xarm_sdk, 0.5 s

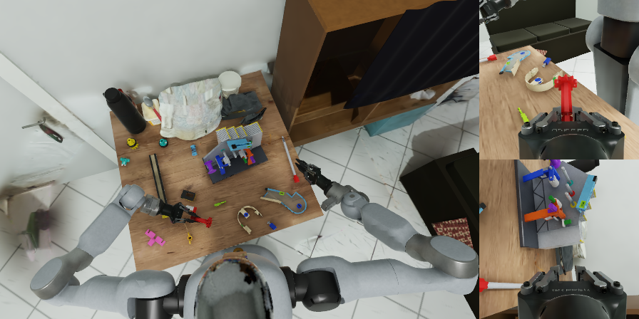R 460 -294 174, 77 57 -28, 34 0 94, 26. L 257 159 97, -27 -82 -51, -94 34 -4, 18. Camera 78 -21 1264, 36 -2 -93, -8 -100 -1
right.set_servo_cartesian([460.1, -294.2, 173.7, 106.6, -11.3, 123.1])
right.set_gripper_position(213)
left.set_servo_cartesian([256.5, 158.7, 96.7, -175.3, -59.3, -113.8])
left.set_gripper_position(150)

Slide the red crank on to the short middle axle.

right.set_gripper_position(219)
left.set_servo_cartesian([280.1, 125.7, 148.9, -204.1, -71.1, -74.0])
left.set_gripper_position(0)
